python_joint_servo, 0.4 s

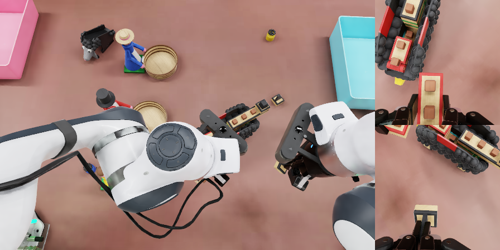R joints 18 -58 46 -165 48 120 -36, 156 -226 235, 10 17 -98, 89 -45 1, 6. L joints -141 18 64 -131 -21 151 -19, 167 -35 180, 16 -20 -97, -69 -72 3, 31. Camera -4 -1 896, 36 3 -93, 3 -100 -2
right.servo_j([0.320, -1.019, 0.809, -2.882, 0.843, 2.103, -0.623])
right.gripper.move(0.006)
left.servo_j([-2.454, 0.320, 1.112, -2.285, -0.358, 2.633, -0.329])
left.gripper.move(0.031)

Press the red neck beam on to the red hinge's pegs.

right.gripper.move(0.000)
left.servo_j([-2.233, 0.304, 1.028, -2.221, -0.368, 2.598, -0.031])
left.gripper.move(0.000)
